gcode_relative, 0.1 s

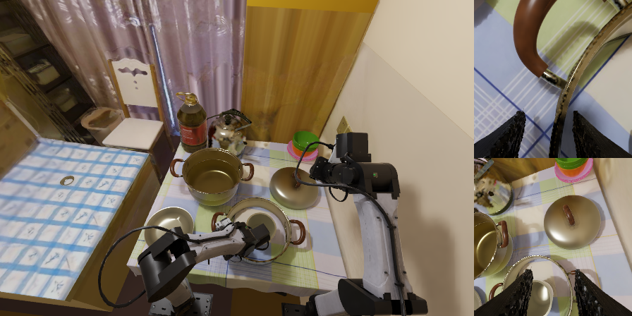R 345 -189 376, 66 7 -75, -19 -95 -26, 41. L 208 95 53, 37 32 -87, 64 -77 -1, 46. Camera -99 53 870, 69 4 -72, 9 -100 3

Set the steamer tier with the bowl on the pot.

T2 G91 G1 X0.0 Y0.0 Z0.0 A0.0 B0.0 C0.0 S47.2
